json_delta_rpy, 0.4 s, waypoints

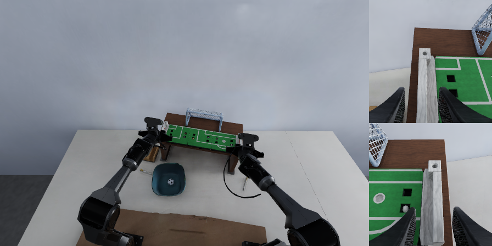R 408 -221 273, 80 -9 -59, -12 -99 -1, 35. L 465 191 281, 82 -11 -57, -14 -99 -1, 35. Camera -93 33 987, 66 4 -75, 7 -100 1

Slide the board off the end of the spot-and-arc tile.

{"right": {"position": {"x": 3.7, "y": -2.6, "z": 5.0}, "rotation": {"roll": 0.2, "pitch": -1.4, "yaw": 0.0}, "grip": 0.34}, "left": {"position": {"x": 0.9, "y": -0.6, "z": -1.7}, "rotation": {"roll": 0.2, "pitch": 0.1, "yaw": -0.1}, "grip": 0.34}}
